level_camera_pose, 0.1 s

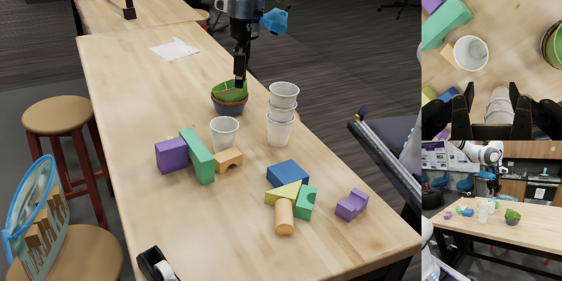R 77 458 899, -3 100 -8, 19 9 98, 51. Camera 653, 0 59 81, 100 0 0
R519614475497600492519509598051

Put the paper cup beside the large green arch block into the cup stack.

R512620472498599489516511598050
